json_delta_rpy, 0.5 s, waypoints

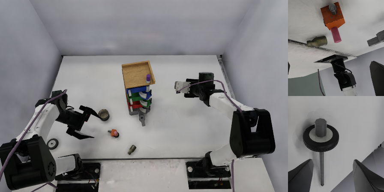R 418 -299 100, 71 13 -69, 70 -7 71, 46. L 182 230 105, 6 -51 -86, 88 -38 29, 92. Camera -109 9 852, 53 -2 -85, -2 -100 1

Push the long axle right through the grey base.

{"right": {"position": {"x": 6.0, "y": -2.1, "z": -26.0}, "rotation": {"roll": 0.5, "pitch": 3.1, "yaw": -3.3}}, "left": {"position": {"x": 1.1, "y": 0.4, "z": 0.1}, "rotation": {"roll": -0.1, "pitch": -0.5, "yaw": -0.4}}}
